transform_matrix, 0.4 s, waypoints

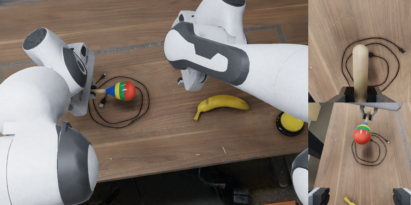R 522 -86 259, -1 34 -94, 100 1 0, 77. L 547 165 145, -8 -34 -94, 97 -23 0, 13. Camera 27 65 1136, 41 -7 -91, -17 -99 0
right matrix: -0.007 1.000 -0.006 0.522 0.940 0.009 0.342 -0.086 0.342 -0.004 -0.940 0.259; gripper: 0.077
left matrix: 0.220 0.972 -0.082 0.547 0.912 -0.235 -0.335 0.165 -0.345 -0.002 -0.938 0.145; gripper: 0.013

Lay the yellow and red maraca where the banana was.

right matrix: 0.003 1.000 -0.001 0.521 0.940 -0.003 0.340 -0.085 0.340 -0.002 -0.940 0.257; gripper: 0.078
left matrix: 0.057 0.998 -0.023 0.526 0.938 -0.061 -0.342 0.102 -0.343 -0.002 -0.939 0.166; gripper: 0.008
